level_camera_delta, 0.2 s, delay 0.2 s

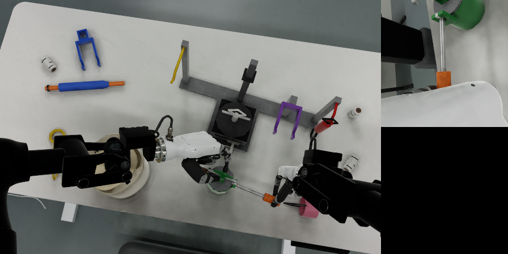R 197 901 55, -57 68 -46, 28 69 66, 18, tips -42 132 183, -43 173 195, -48 131 147, -67 136 137, -87 143 130. L 73 865 110, 59 50 -63, 73 0 68, 14, tips 17 115 195, 17 167 199, 28 130 154, 49 134 149, 71 139 144. Camera 967, 0 97 26, 100 0 0

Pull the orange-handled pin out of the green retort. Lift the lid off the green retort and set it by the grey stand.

R522498491500501501483t500500500i500500500 L500474500500500500486i500500500
